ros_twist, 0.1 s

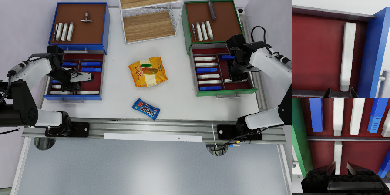R 254 -380 105, 11 -24 -96, 99 13 9, 23. L 201 365 71, 0 -28 -96, -99 -11 3, 22. Camera -162 28 898, 35 1 -94, 1 -100 0

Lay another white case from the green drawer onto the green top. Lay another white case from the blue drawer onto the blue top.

right_twist: {linear: {x: -0.008, y: -0.003, z: -0.031}, angular: {x: -0.01, y: 0.01, z: -0.15}}
right_gripper: {position: 0.022}
left_twist: {linear: {x: -0.001, y: -0.003, z: -0.026}, angular: {x: 0.04, y: 0.01, z: -0.14}}
left_gripper: {position: 0.022}
